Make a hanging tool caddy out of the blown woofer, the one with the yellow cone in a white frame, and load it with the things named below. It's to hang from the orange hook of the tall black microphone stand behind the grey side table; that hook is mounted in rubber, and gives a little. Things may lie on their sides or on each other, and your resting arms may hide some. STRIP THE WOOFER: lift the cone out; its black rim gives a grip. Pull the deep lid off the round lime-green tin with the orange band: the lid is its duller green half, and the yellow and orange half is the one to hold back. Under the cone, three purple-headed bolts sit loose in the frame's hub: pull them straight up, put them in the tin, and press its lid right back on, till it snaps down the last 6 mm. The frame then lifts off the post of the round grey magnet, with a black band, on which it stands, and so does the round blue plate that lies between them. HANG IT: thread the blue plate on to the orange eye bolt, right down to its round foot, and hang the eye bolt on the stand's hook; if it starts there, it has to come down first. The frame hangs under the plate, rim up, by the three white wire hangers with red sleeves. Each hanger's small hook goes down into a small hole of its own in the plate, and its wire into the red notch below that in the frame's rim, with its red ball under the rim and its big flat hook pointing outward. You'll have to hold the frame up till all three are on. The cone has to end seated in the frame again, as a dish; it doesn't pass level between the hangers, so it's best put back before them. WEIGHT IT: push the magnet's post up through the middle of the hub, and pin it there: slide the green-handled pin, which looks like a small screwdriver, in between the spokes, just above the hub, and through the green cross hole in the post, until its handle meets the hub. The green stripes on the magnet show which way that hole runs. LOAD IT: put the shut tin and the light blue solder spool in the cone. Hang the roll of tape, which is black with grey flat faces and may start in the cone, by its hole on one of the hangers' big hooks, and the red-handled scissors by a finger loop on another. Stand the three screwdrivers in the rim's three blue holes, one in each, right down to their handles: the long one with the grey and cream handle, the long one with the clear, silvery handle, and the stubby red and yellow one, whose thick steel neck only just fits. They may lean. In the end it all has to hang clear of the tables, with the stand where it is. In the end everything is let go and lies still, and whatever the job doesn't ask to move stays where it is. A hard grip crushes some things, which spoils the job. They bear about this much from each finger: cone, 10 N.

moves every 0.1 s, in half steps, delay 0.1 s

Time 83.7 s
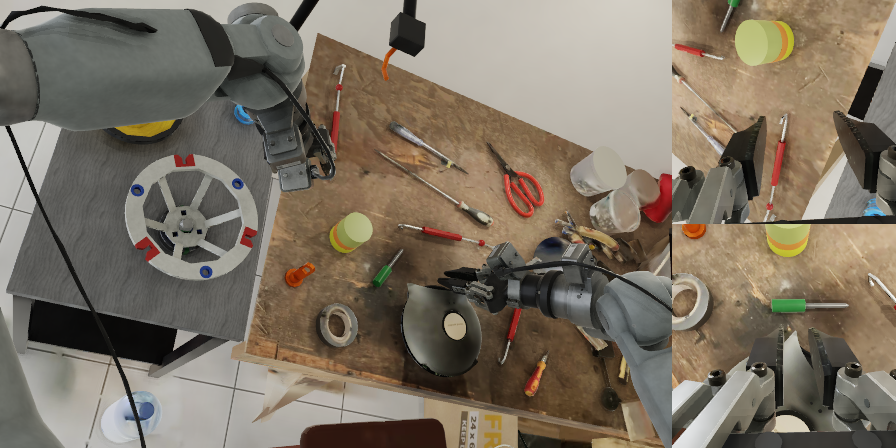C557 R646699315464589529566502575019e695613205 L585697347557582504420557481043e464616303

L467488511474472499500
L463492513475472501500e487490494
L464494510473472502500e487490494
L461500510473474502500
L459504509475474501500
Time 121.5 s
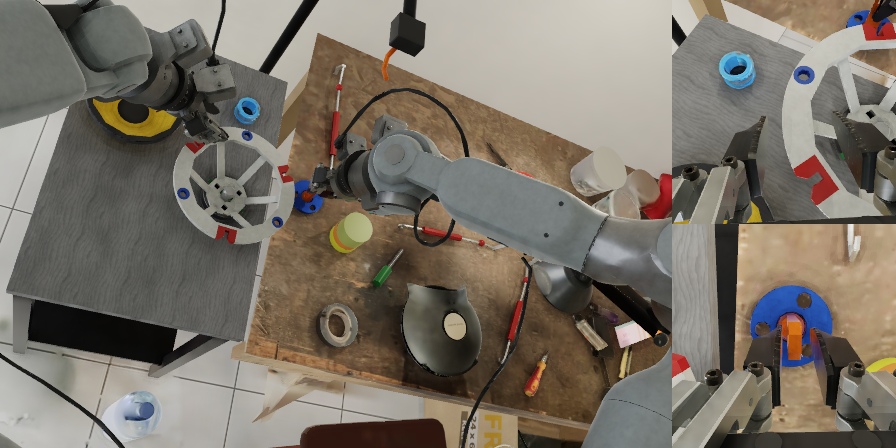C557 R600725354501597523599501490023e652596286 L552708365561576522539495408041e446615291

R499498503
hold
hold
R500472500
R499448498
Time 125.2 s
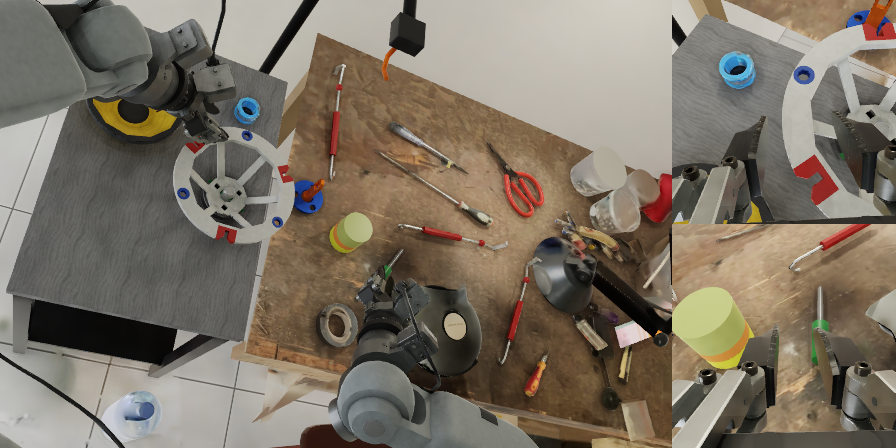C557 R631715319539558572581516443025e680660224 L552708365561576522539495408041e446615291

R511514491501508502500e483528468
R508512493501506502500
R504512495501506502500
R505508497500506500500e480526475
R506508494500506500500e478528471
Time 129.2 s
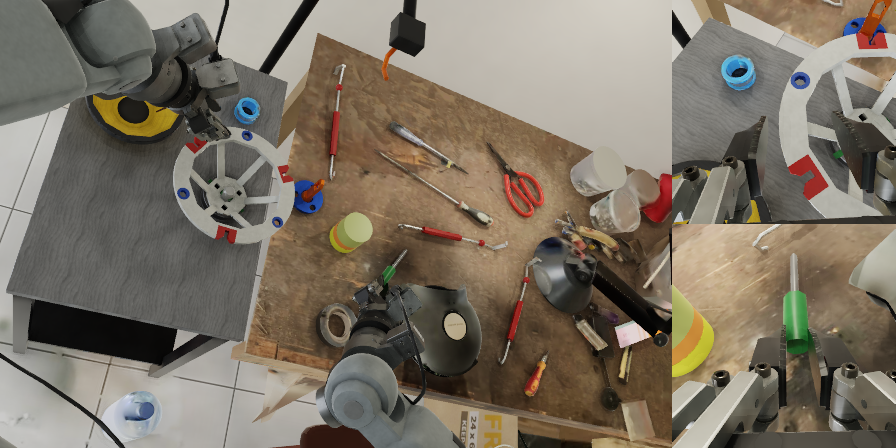C557 R636725320544558569575517437016e666676204 L552703364559577524544494410047e444613290

R488446503511474487490e529466466 L527496453498470508538
R486458497510470485490 L530502449496468509519e511484510
R483462499508468483490 L534506444495468508508e523476523
R483462499507466481490 L528504450497470511500
R480466498506466482490 L527506448496470512500
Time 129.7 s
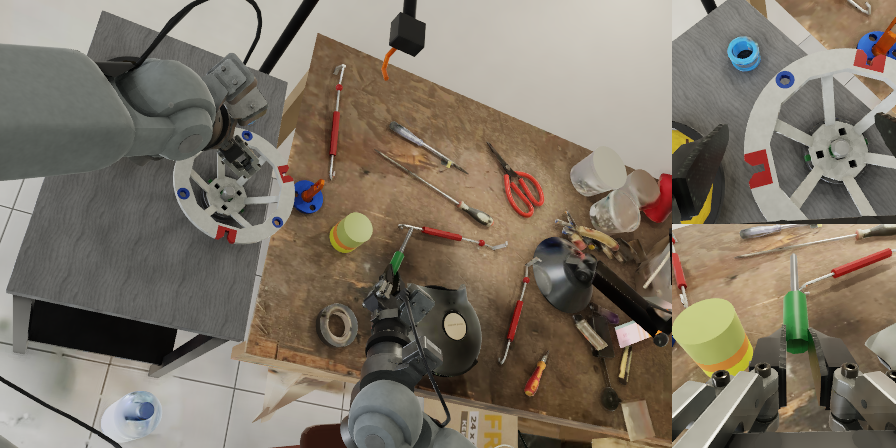C557 R632712321531546583591511459016e675666199 L557703356543582538570497429089e446611291

R480470498503468482490 L531504451496468509500
R476476498503468482490 L524502467498484504500e534488526
R476478498500466481490 L514502484e516480511
R475484497497466480490 L498498504
R474484499499466482490
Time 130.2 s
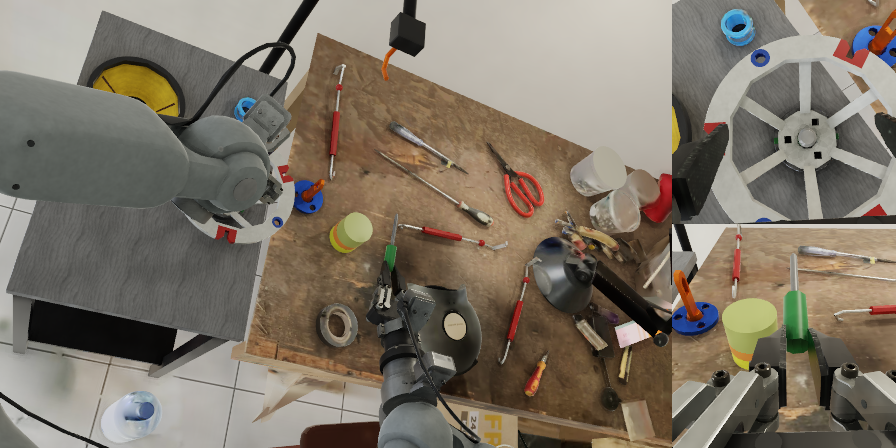C557 R626707320512541590599496489016e686649199 L561704348531585543581499442089e453610297

R472488501497466483490
R474490499496468482490
R473490498496468482490 Le508482505
R475492497496468482490 Le508480505
R477494497494468483490
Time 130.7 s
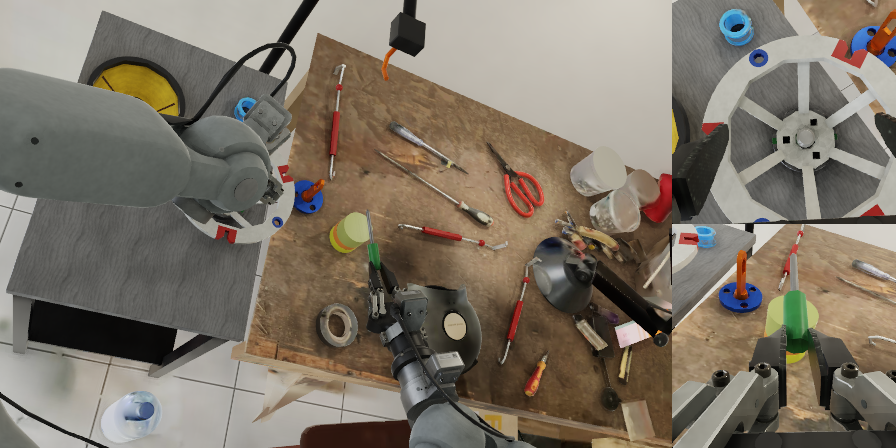C557 R618705319491546589596481520016e691635201 L561703348532585542581499442089e453608297

R478498495491468482490
R481500495490468483490
R484502496488468484490
R489506497486470485490
R495510499484474486490 Le507486503
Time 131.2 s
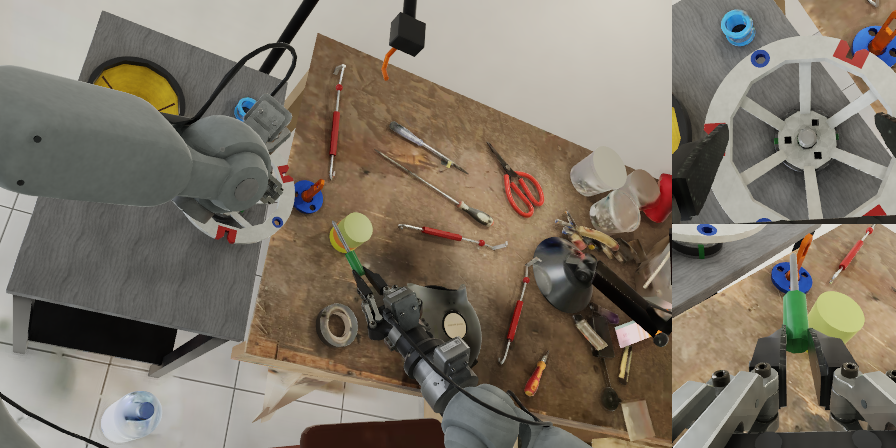C557 R611708316472558576582473551016e693625203 L561703348531585543581499442089e454607297

R497516502479476489490 Le507484503
R498520504477476493490
R490526518482476504490
R484534528484478512490
R475540536494484520490
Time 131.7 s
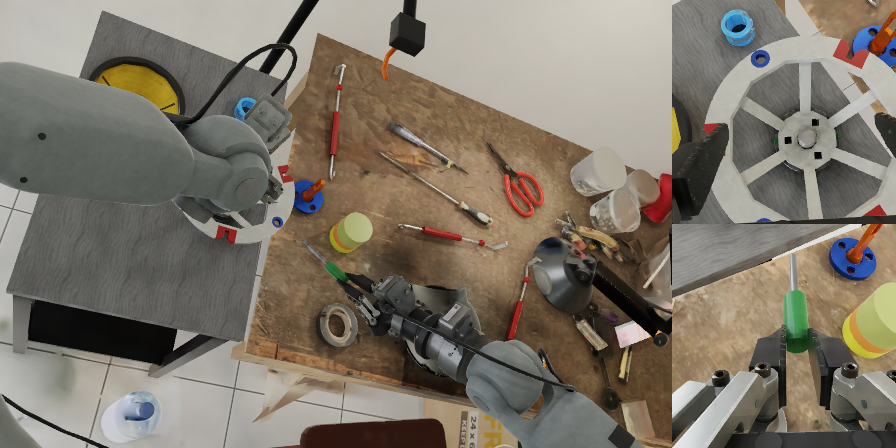C557 R607715314457572554565483574016e693628206 L561703348531585543581499442089e454605297

R464538541505490527490e484562528
R477532523504494518490e491536520
R477532516509494518490
R465526519516494523490
R475534506509496515490 Le505488501
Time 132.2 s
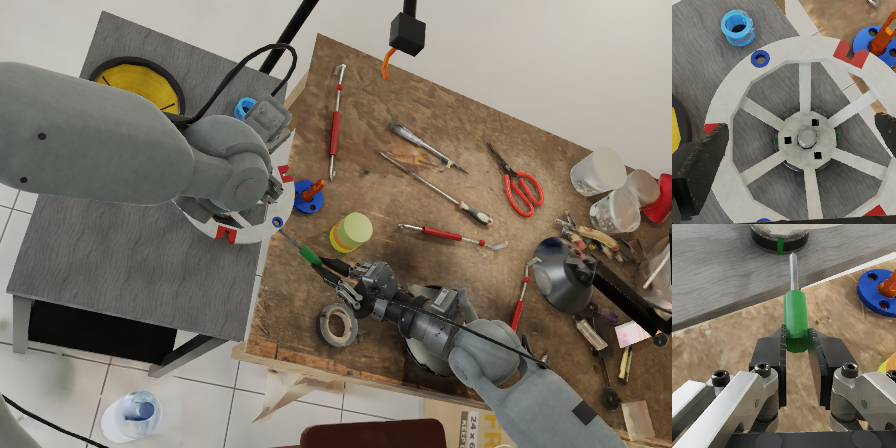C557 R598721321438558553560492580016e690642210 L561703348531585543581499442089e455605297

R480522510505498509490 Le507486503
R478510518504500507490
R475508517504498507490
R488504512
R493500511
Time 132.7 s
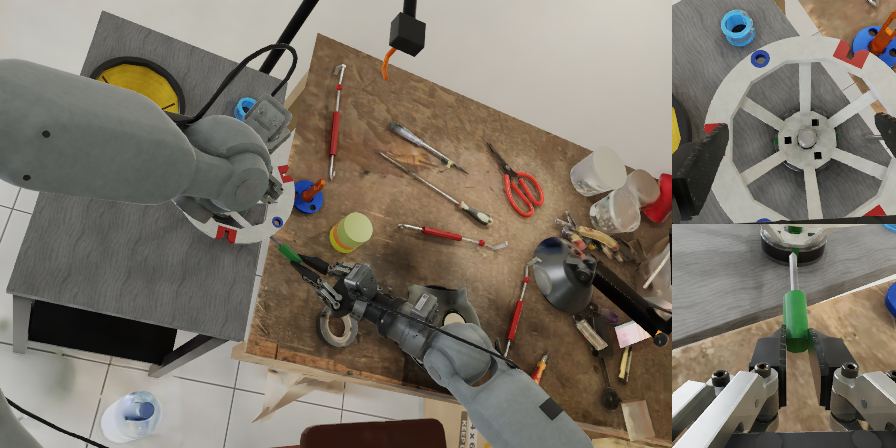C557 R592726323432550553559494581016e686651212 L561703348531585543581499442089e455603298

R489498513
R487498513
R490498511
R492498510
R492498510
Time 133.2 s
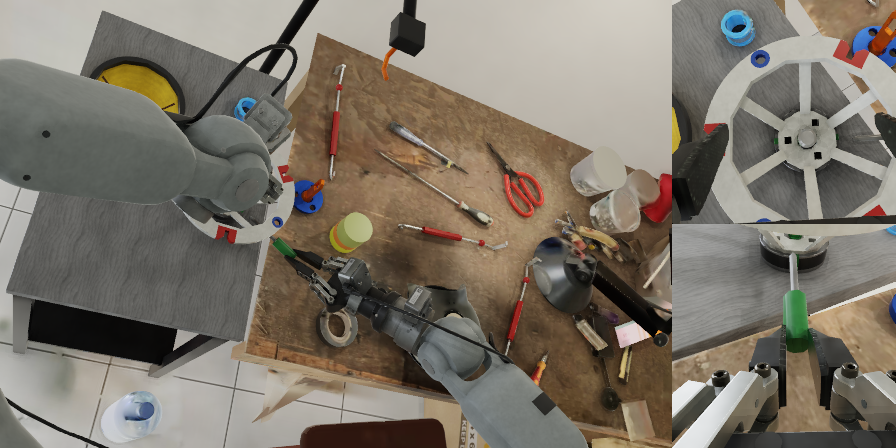C557 R589726325432550553559494581016e685653214 L561703348531585543581499442089e455603298

R495498510
R495498510
R495500508
R498500504
hold
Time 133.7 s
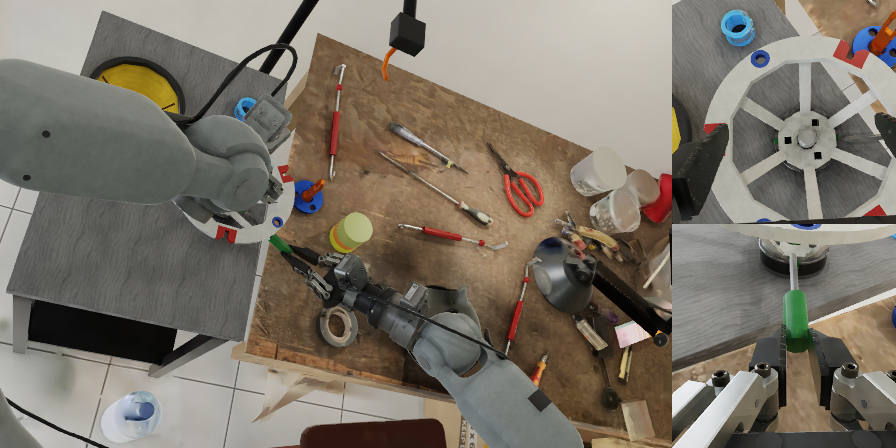C557 R588726327432550553559494581016e684655215 L561703348531585543581499442089e455603298

R502498503
R502498503
R500498504
R500498504
R502498503
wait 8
R495500508
R492498514501498497490
R484498517
R479500515
R477502512
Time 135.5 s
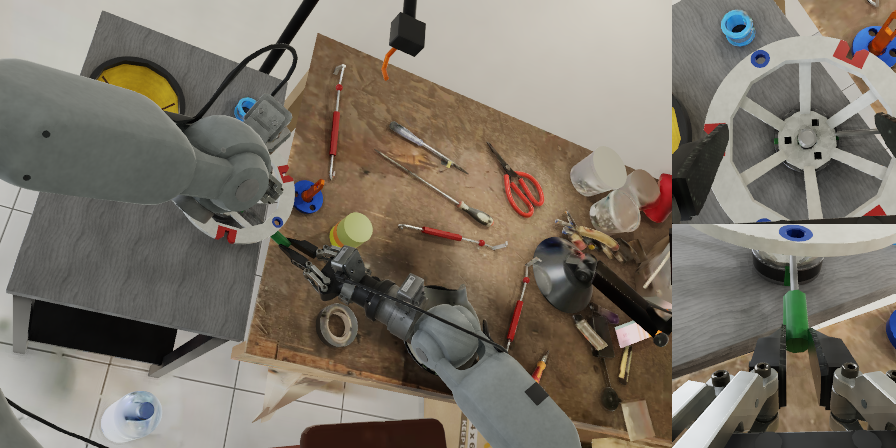C557 R586726330432551553558492581016e683657217 L561703348531585543581499442089e455603298

R480502512
R482502513
R484502512
R486502511
R486500511
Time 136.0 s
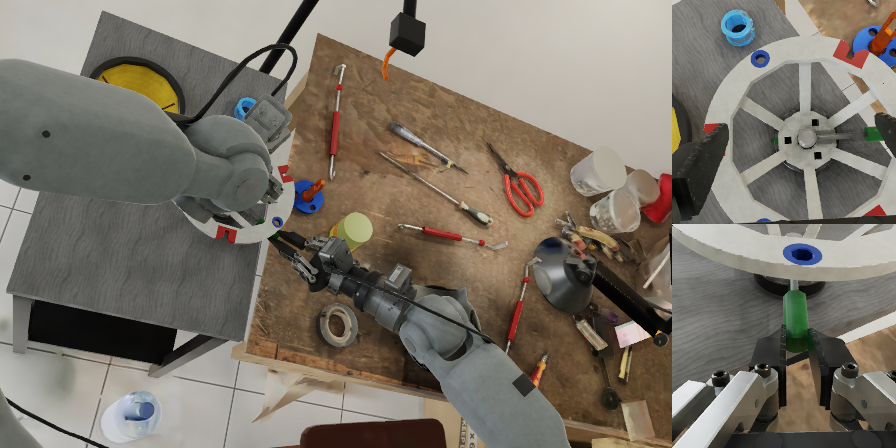C557 R581726333432551553558492581016e680660220 L561703348531585543581499442089e455603298

R483500510
R481500511
R483500510
R486500511
R489500509
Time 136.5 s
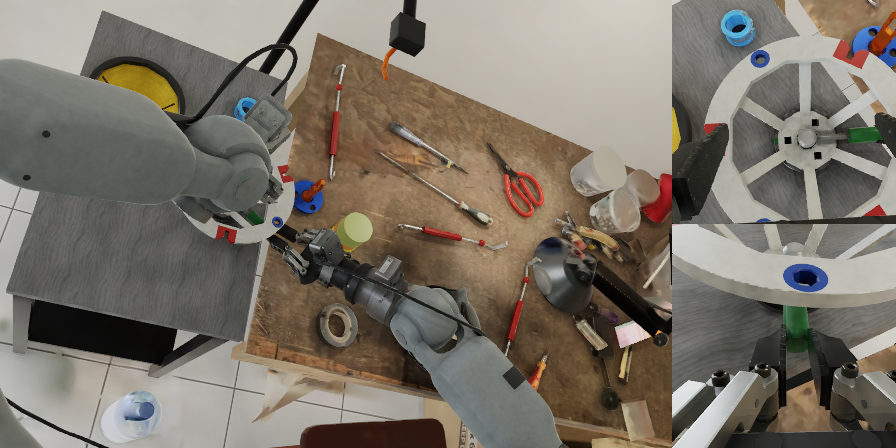C557 R577726335432551553558492581016e678663223 L561703348531585543581499442089e455603298

R493500504
R493500504
R491500505
R490500506
R490500506
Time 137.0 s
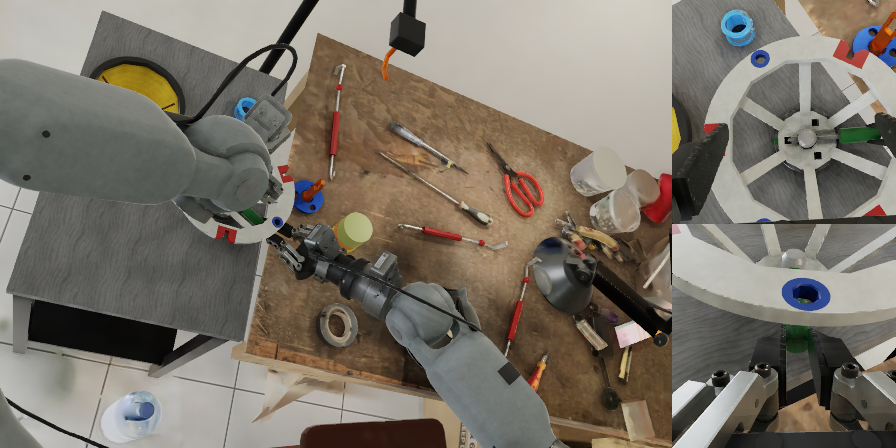C557 R576726337432551553558492581016e677664224 L561703348531585543581499442089e455603298

R491500505
R497500502
hold
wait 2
R497500499500500500514
R497500499500500500508
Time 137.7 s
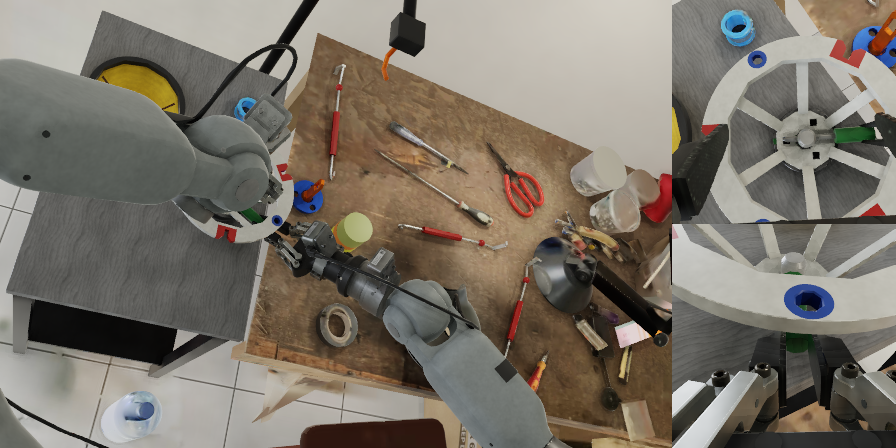C557 R575726338432551553558492581017e676665225 L561703348531585543581499442089e455603298

R497500499500500500506
hold
hold
hold
R518500487
R538500474
